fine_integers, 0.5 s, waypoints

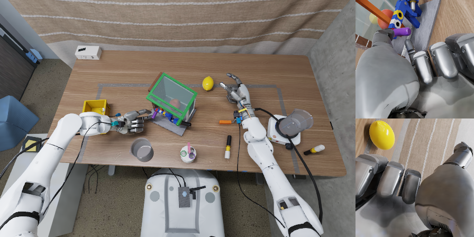R 673 -196 154, 49 87 4, -79 43 43, 96, tips -68 -109 236, -69 -225 235, -26 -143 137, -5 -145 133, 14 -152 126. L 526 153 90, 20 -98 2, -8 -4 -100, 27, tips -60 151 217, -59 187 218, -29 154 120, -8 155 117, 11 162 110. Camera 146 2 863, 42 2 -91, 2 -100 -2
67346,-19556,15441,-4960,15779,11792,9600,-6821,-10934,23568,-6916,-22456,23473,-2575,-14350,13747,-492,-14543,13346,1438,-15207,12550,52613,15334,9024,-3048,21143,-21817,2696,-5951,15063,21656,-5862,18668,21764,-2902,15369,12040,-812,15532,11743,1148,16150,10987

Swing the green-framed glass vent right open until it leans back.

67346,-19556,15441,-4960,15779,11792,9600,-6824,-10933,23568,-6916,-22456,23473,-2575,-14350,13747,-492,-14543,13346,1437,-15209,12549,51134,17159,15799,-1486,19408,-22054,3576,-6089,14786,21727,-5995,19026,21841,-2901,15367,12043,-812,15533,11743,1148,16150,10987
